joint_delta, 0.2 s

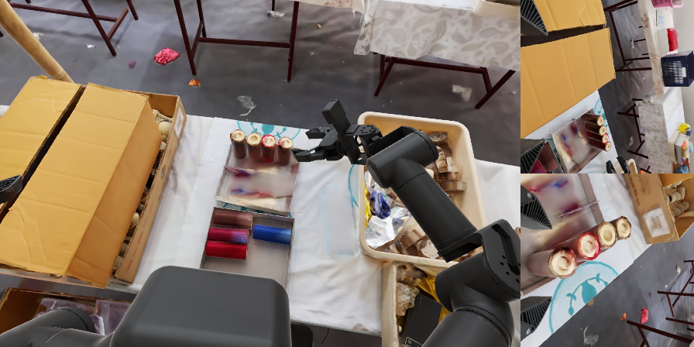R joints -66 -41 69 -80 -50 35 35, 606 -73 147, 29 68 -67, 90 -43 -5, 78. L joints 64 49 120 -135 84 76 -42, 266 435 446, 75 -32 -58, -39 -92 1, 108. Camera 99 -52 923, 44 9 -89, 20 -98 0

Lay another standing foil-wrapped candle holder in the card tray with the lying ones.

R502494517501537456521499
